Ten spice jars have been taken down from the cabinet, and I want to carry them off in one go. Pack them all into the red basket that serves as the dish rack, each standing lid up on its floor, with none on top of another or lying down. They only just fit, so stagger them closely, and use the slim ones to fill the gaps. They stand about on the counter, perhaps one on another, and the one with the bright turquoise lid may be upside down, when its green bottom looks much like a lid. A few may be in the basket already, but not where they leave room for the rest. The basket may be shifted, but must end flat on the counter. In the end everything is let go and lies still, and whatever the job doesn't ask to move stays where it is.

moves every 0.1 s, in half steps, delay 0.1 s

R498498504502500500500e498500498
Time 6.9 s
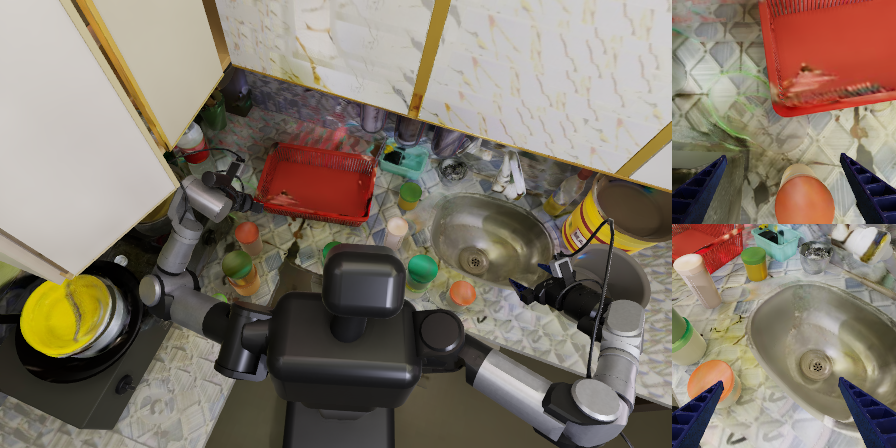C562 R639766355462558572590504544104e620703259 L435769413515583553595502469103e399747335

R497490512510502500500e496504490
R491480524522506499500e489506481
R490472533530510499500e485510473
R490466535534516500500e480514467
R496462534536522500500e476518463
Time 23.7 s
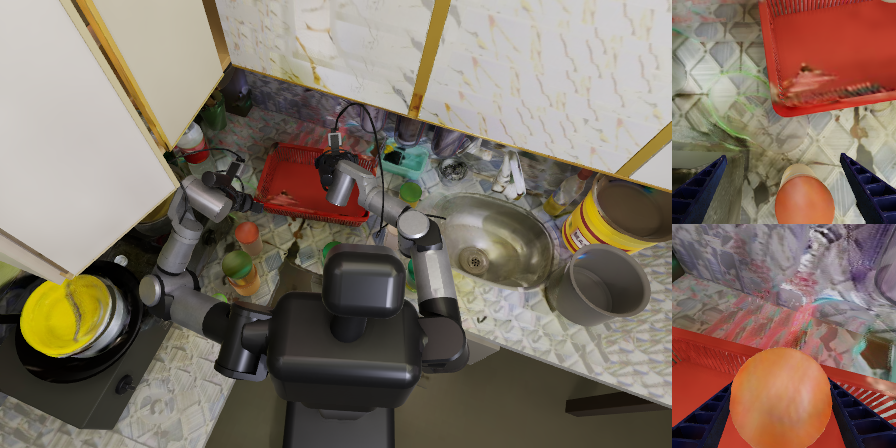C562 R504781469490553584599500512079e554728364 L435769413515583553595502469103e399747335

R500532498
R502530500
R500524498
R500520498
R498520498
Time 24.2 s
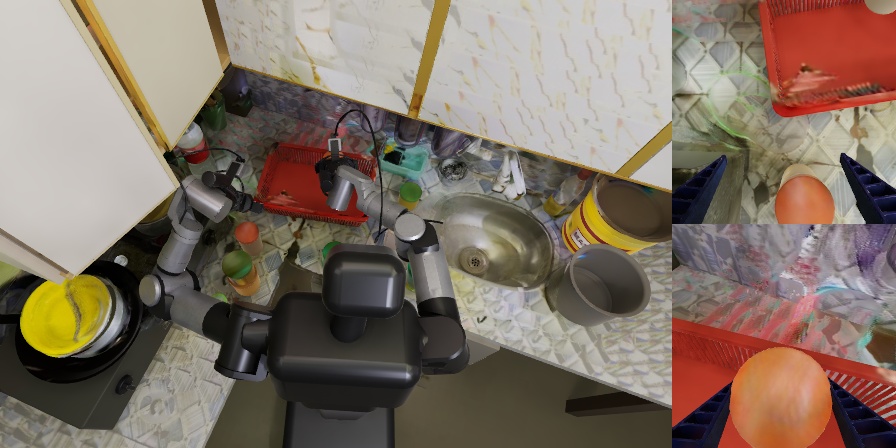C562 R504787469490553584599500512079e553732363 L435769413515583553595502469103e399747335

R500522498
R500520498
R500520500
R498518498
R500516498
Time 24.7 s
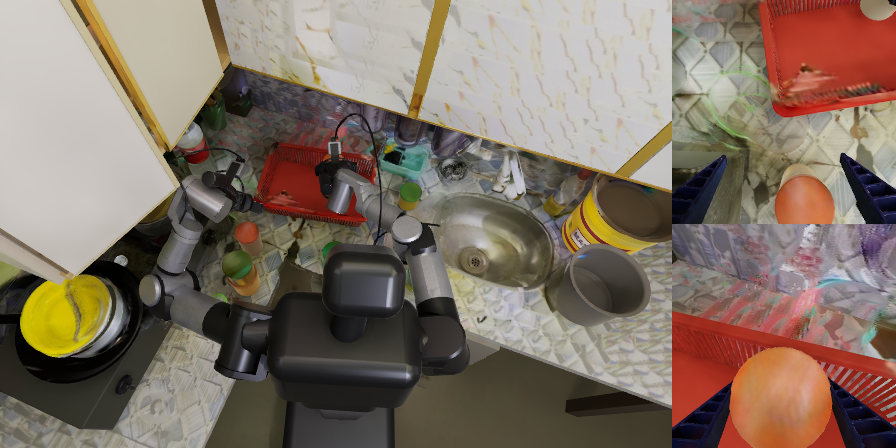C562 R504791469490554584599500512079e551734363 L435769413515583553595502469103e399747335

R500514498
R500514498
R500512498
R500512498
R498512498
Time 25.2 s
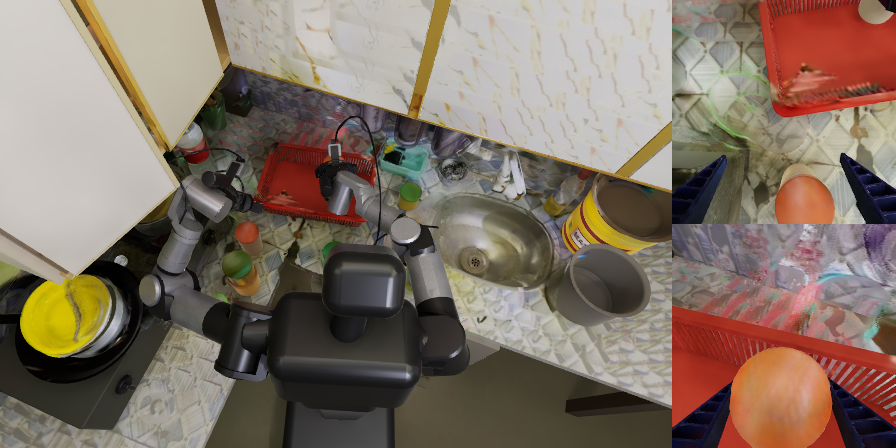C562 R504794469490554584599500512079e551736362 L435769413515583553595502469103e399747335

R498514498
R500512500
R500512500
R500512498
R498512496
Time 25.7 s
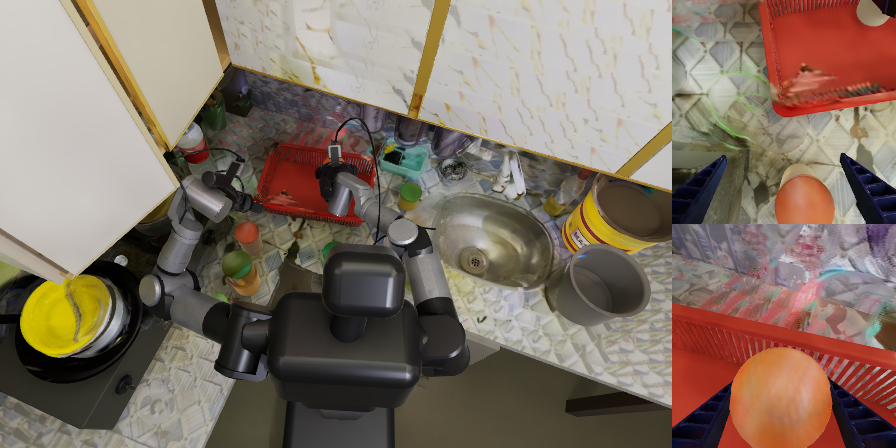C562 R504796470490554584599500512079e550737362 L435769413515583553595502469103e399747335

R500512498
R498512498
R500510498
R498506498
hold
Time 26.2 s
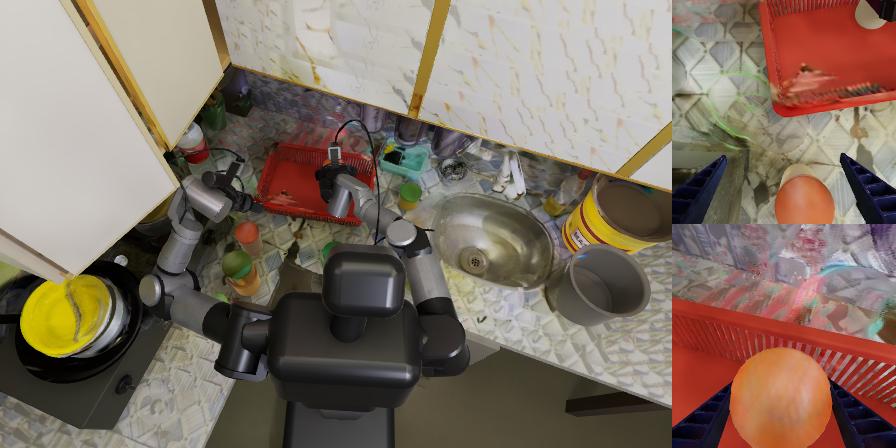C562 R504798469490554584599500512079e549738362 L435769413515583553595502469103e399747335

R500504498
R500504498
R500504498
hold
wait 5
R500500500498500500525
